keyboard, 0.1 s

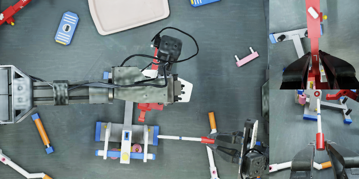R 212 782 -109, -86 48 16, 5 -22 97, 15. L 56 763 31, -3 100 9, 98 4 -21, 14. Camera 871, 2 100 3, 100 -2 0

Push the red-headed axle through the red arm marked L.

R> a2 w1 x15 L> a4 s3 q2 x14
